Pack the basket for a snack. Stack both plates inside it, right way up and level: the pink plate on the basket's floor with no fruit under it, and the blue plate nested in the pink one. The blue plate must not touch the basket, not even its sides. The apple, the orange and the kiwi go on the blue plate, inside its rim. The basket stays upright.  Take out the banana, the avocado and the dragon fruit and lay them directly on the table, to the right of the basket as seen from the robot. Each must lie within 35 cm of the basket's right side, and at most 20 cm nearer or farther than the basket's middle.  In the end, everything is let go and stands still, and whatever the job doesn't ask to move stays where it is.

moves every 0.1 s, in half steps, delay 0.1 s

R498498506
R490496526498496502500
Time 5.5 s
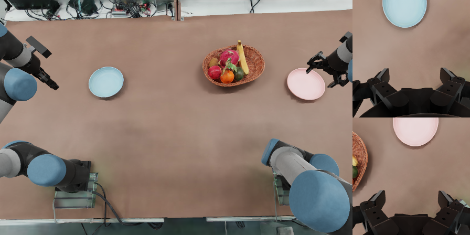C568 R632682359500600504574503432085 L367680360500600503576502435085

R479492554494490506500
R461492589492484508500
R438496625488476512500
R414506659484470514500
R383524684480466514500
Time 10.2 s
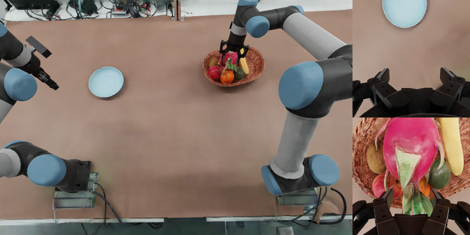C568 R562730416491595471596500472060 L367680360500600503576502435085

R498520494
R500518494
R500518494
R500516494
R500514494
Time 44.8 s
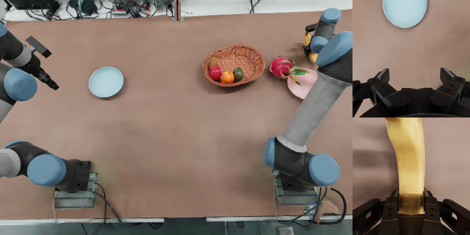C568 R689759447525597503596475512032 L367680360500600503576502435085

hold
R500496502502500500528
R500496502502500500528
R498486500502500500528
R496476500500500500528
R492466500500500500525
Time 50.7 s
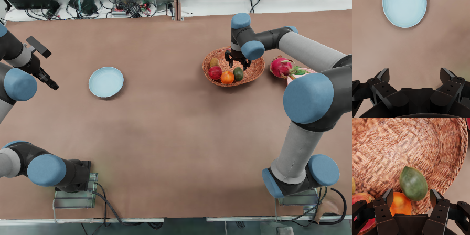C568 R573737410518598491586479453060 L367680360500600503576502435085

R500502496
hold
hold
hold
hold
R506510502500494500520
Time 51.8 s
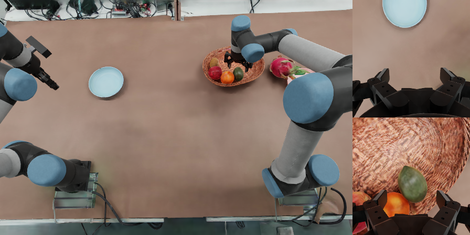C568 R575740410519598491588480458079 L367680360500600503576502435085

R514536500500492500500
R512536500
R510532500
R510530500
R508528500
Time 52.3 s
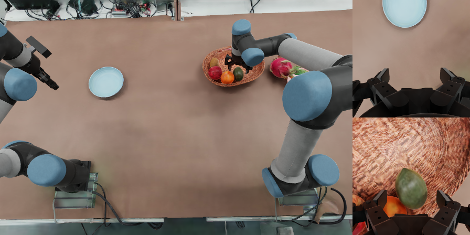C568 R576745409518598492590480461080 L367680360500600503576502435085

R508526500
R508524500
R508524500
R506522500
R506520500
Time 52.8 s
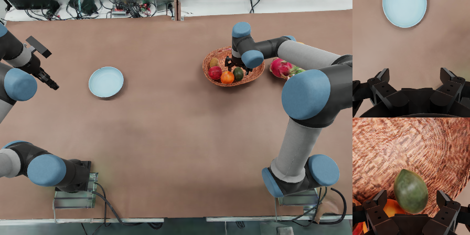C568 R576747409518598492590480461080 L367680360500600503576502435085

R506518500
R506518502
R506516502
R506516502
R506516502
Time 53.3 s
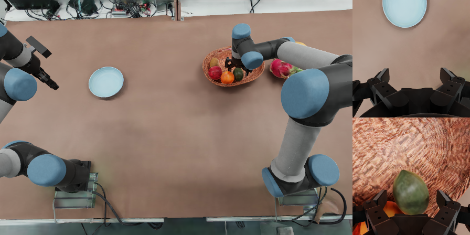C568 R577749409518598492590480461080 L367680360500600503576502435085

R506516500
R506514500
R506514500
R506514500
R506514502
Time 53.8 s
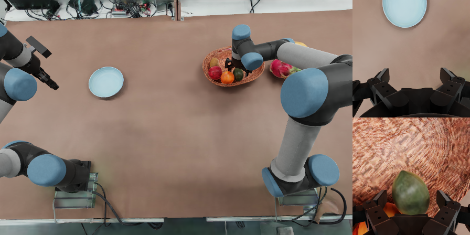C568 R577750409518598492590480461080 L367680360500600503576502435085

R506516502
R506514502
R504512502
R504510500
R504508500
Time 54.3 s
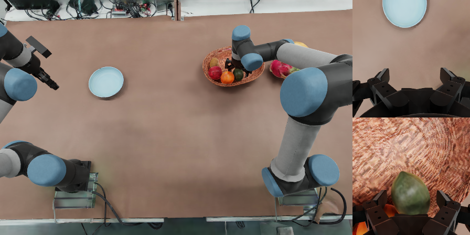C568 R577751409518598492590480461080 L367680360500600503576502435085

R504508500
R504508502
R504506502
R502504502
hold
hold
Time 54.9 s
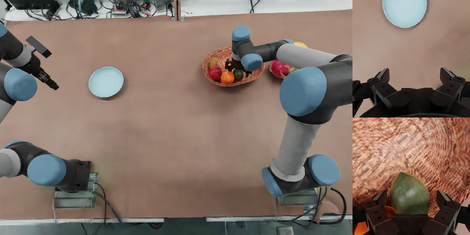C568 R578752409519598492590480461080 L367680360500600503576502435085

hold
hold
hold
R500498502500500500460
R500498500500500500460
R500498500500500500460
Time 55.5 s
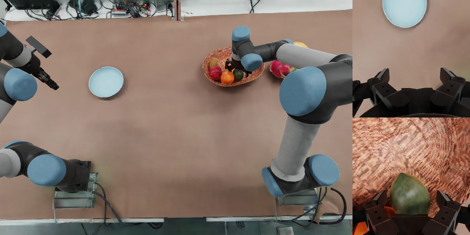C568 R578752409519598492590479461080 L367680360500600503576502435085

hold
R500500500500500500460
R500500500500500500460
R500500500500500500460
R500500500500500500460
